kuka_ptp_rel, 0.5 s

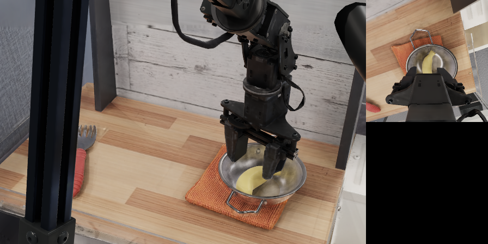R joints -10 15 21 0 52 8, 306 -55 51, 1 0 -100, -34 -94 -1, 37. Camera -174 -174 437, 76 32 -57, 39 -92 0

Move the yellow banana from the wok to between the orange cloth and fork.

PTP_REL {A1 0.12, A2 3.04, A3 1.26, A4 0.25, A5 -4.54, A6 0.09}
GRIP(0.0)
